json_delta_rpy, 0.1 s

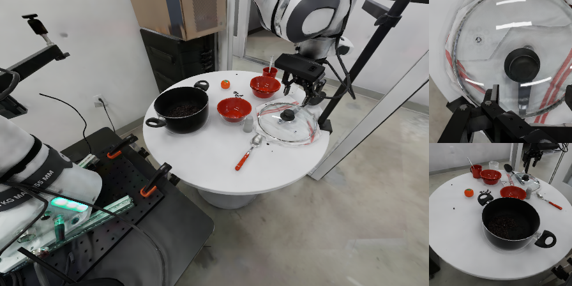R 709 -297 140, 11 0 -99, 24 97 2, 76. Camera 129 -381 472, 49 43 -76, 63 -78 -4

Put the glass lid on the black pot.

{"arm": {"position": {"x": 1.4, "y": 0.6, "z": -14.0}}}
